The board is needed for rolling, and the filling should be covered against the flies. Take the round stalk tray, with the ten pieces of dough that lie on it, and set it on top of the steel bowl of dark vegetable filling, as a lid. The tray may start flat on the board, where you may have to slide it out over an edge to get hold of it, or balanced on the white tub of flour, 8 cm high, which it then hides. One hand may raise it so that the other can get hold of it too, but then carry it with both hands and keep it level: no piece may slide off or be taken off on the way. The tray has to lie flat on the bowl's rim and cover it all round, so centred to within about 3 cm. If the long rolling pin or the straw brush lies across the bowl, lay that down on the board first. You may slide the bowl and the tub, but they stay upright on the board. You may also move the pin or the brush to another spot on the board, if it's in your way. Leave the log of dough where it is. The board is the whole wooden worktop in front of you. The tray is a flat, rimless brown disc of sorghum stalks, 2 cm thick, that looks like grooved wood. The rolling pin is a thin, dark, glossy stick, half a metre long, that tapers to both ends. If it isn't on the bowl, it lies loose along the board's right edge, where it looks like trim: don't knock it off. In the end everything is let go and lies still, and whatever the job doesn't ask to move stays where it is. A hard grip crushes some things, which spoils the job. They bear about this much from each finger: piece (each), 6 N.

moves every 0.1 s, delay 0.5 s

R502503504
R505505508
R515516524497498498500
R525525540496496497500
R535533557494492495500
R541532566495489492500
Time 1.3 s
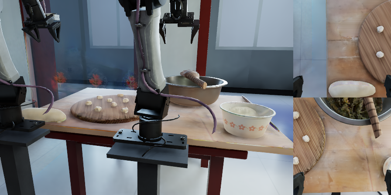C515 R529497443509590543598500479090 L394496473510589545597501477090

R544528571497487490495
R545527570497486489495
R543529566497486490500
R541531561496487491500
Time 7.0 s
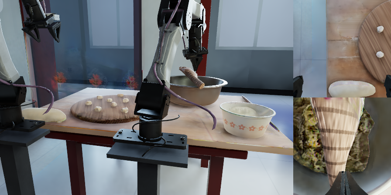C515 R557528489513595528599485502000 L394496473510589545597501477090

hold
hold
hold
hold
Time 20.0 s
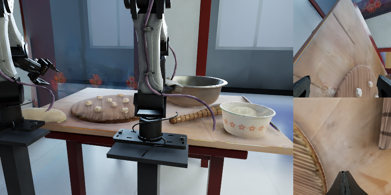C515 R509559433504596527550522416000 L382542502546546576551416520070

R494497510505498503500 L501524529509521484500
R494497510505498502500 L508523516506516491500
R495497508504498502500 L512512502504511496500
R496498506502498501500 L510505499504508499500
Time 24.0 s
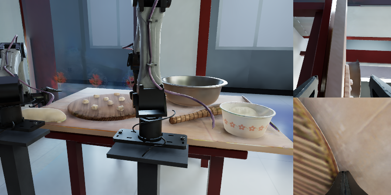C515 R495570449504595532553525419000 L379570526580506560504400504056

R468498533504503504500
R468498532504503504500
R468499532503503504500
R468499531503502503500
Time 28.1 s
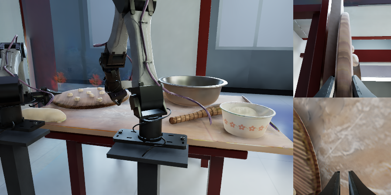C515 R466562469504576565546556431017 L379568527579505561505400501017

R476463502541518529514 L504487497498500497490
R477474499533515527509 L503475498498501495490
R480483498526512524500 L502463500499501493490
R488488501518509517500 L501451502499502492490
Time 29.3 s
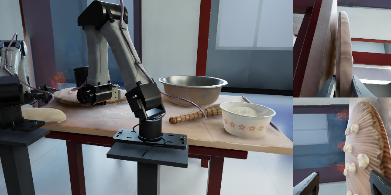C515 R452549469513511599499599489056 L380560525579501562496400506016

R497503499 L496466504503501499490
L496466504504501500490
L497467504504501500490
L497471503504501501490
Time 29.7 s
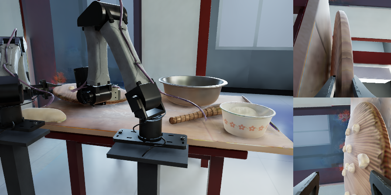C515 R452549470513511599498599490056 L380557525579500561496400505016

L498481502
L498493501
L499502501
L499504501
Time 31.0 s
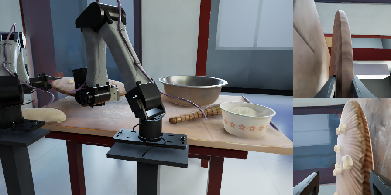C515 R451549469513511599498599489056 L380547526581498559497400502016

L500504500
L500503499
L500503499
L501503499
L501503499
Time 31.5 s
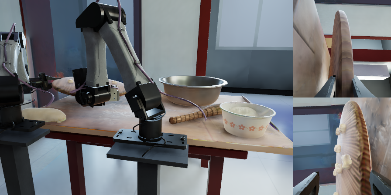C515 R451549469513511599498599489056 L380547526580498560496400502016

R500503500 L501503499
R500506500 L500503499
R500513501
R500517502502500500500
R499517509
R499513514503499501500
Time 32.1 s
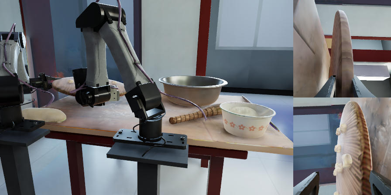C515 R451550469513511599498599489056 L380548526580499560496400502016

R498503521504499503500
R498498525503499503500
R499497526502499502494
R498499524501498501494
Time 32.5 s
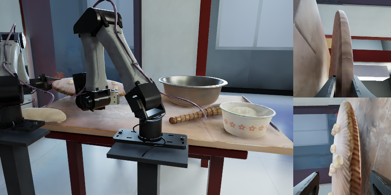C515 R450557470513512598501599488056 L380548526580499560496400503016

R499503517500497499495
R500505511499497498500
R500505505498498498460
R500503503499498498460
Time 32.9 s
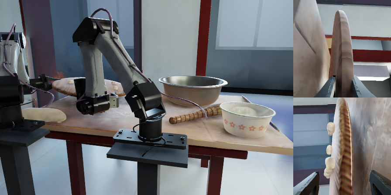C515 R449557476514509599497600492054 L380548526580499560496400503016

R501503503499499499470
R500502503499499498483
R501504502498499497484 L501498500503500501490
R500505502498499497484 L501498500503500502490
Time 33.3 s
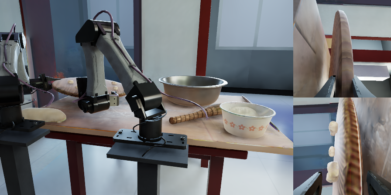C515 R449557480513508599497600493031 L380548526580499560496400503016

R500501502498499497490 L501496499504501502490
R500497501499499497490 L501492498506501503490
R503482501500499497490 L505482497508502505490
R506468501 L509472495509503506490
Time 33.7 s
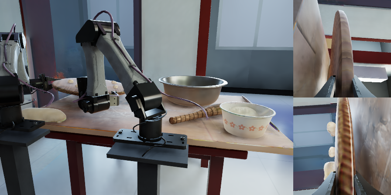C515 R449556480513507599496600494017 L380549526580499561494400505016

R519451500501498497490 L520461492510502506490
R530437498502498498490 L530448491511501507490
R545435497504497498490 L546443490514500507490
R554439497504497498490 L554446490516499508490
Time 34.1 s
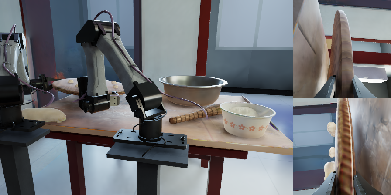C515 R449556481513507599495600494017 L380549526579499561494400506016

R561449496504496498490 L560457488516497508490
R563454496505495498490 L561465486516496507490
R565461496507495499490 L563469485517495507490
R566463496509494499490 L564469485519495507490
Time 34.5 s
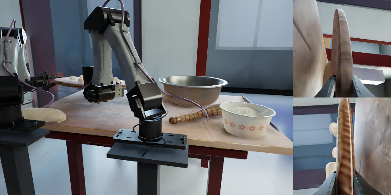C515 R460541481510508599497600492016 L389539524579499561492401509016

R566464496511494498490 L564468485521494507490
R566463496513493497490 L564465485523494507490
R566461496515493497490 L563463484524493506490
R565458495516492495490 L562461484525493505490
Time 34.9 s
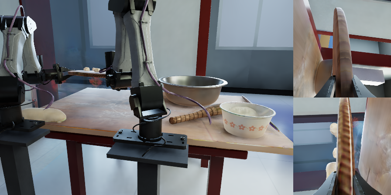C515 R480533480508510599499599490016 L408535520578500563492401511016

R564458494516492494490 L562462484524492505490
R563458494515491493490 L562464485523492504490
R562459498514490493490 L559466486521491504490
R561461501513489493490 L558469488520490504490
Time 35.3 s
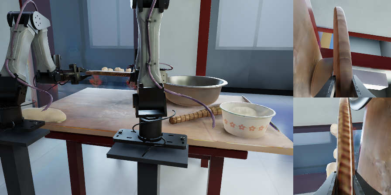C515 R508533479504512599499599488015 L433535515576502566493401511016

R561463502512489493490 L559472489518490504490
R563465500511490493490 L561476490517490505490
R563470499509491493490 L562484490514491505490
R563476498506491494490 L563491490512491506490
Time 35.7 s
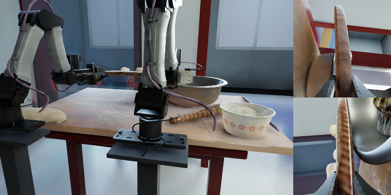C515 R530532476502511599498599489015 L454534510574501567494401508016

R560479498505491494490 L560495491510491507490
R557480498504491495490 L557496491510491507490
R550482498504492495490 L550498493509492508490
R544484499503492495490 L544501494509492508490
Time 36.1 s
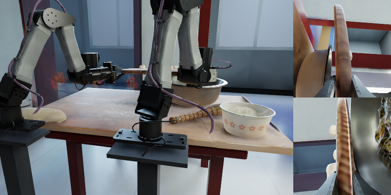C515 R557529475495507600499600493015 L479531504570497571493400503016

R535490499503493495490 L536506496509493509490
R530493500503493495490 L531510497509493509490
R519499500503494495490 L521515499509494509490
R512502501504494495490 L514518500509495509490
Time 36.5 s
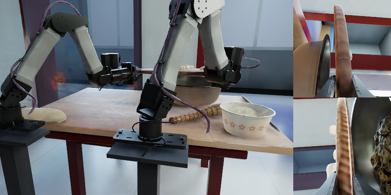C515 R577529474491507599500600493015 L498531501567497574493400503016

R502502502504495495490 L505518502509496509490
R498501502504495495490 L501519503508496508490
R495505501503496497490 L499522503506497509490
R495509500502497498490 L498524503504497511490
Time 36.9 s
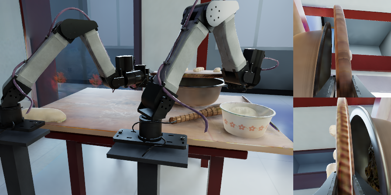C515 R590533474489508599500600491015 L510535498566498575493400503016

R494512500500497500490 L498526502502497512490
R494513500499498501490 L497529502500497512490
R494513499 L497530502499497512490
R494514499498499501490 L497532502499497512490
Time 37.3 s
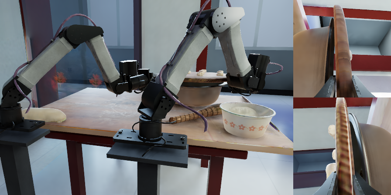C515 R592537474488507599501600493016 L512538498565494576492400499016

R494513499498498501538 L496531502498497512536
R495512499498498501538 L496531502498497512536
R495509499499499501528 L496529502498497512527
R497501499 L496527501499498511500
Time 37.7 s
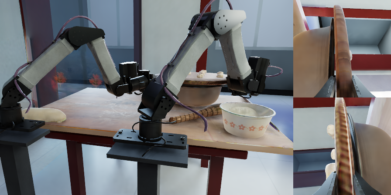C515 R592538474487507599500600493016 L512539498565494576493400498016

R500498496 L492526499499498511500
R502498492 L489525497499499510500
R510496479501499500505 L475521490498499509505
R517493467501500500505 L463513485499499508505
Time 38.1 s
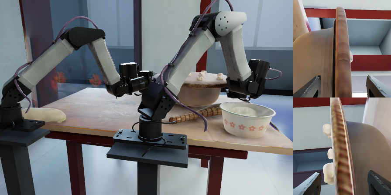C515 R591542474486510599499600490052 L511540498564495577495400498050

R521485462501499500506 L458491483500499503507
R521475464 L459474486500499500505
R512471478502497497500 L471460494502498494500
R502470489502496497500 L482456498502499491500
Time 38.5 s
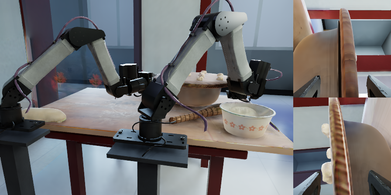C515 R592542472486510599499600490054 L509545497564499577500400499052

R496473497502497497500 L492470499502500493500
R496475501502497496500 L493487499
R498477501502498496500 L494495499
R498477502503498496500 L495496499
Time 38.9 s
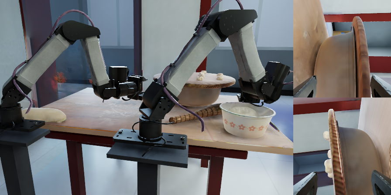C515 R601542459489510599496599489060 L497544492562504578504400503059

R499476502503498495500 L495495499
R499476502503498495500 L495495500
R500478502503499495500 L496494500
R500484502502499496500 L498494500
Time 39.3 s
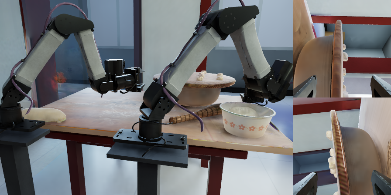C515 R600542458487511599495599488060 L496538492562499578497400501059

R500493501 L500496499
hold
hold
hold
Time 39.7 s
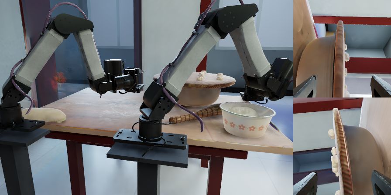C515 R600536458487509599498600490060 L494537492562499578497400501059

hold
hold
hold
hold
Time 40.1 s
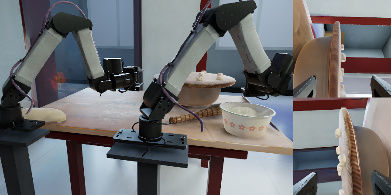C515 R600535458486509599500600491060 L494536492562499578497400501059

hold
hold
hold
hold
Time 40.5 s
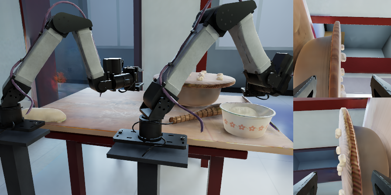C515 R600535458486509599500600491060 L494536492562499578497400501059

hold
hold
hold
hold
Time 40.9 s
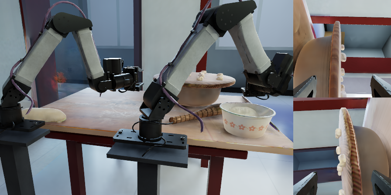C515 R600535458486509599500600491060 L494536492562499578497400501059

hold
hold
hold
hold
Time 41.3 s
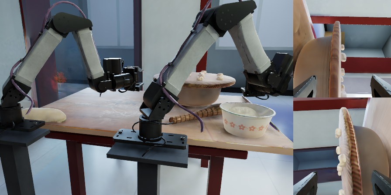C515 R600535458486509599500600491060 L494536492562499578497400501059

done
